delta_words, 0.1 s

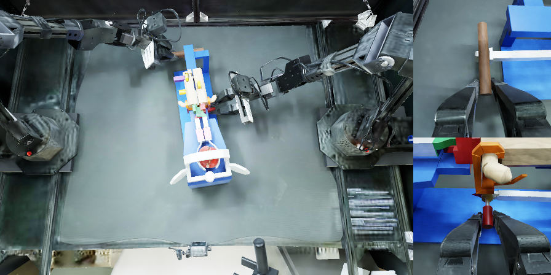R 22 752 282, -90 39 -20, -22 -1 98, 12. L -98 760 472, 77 63 9, 17 -7 -98, 13. Camera 812, 1 97 25, 100 -1 0

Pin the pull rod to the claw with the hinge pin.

R left 6 near 2 tipaway 0 close 12 L right 0 tipaway 0 close 13
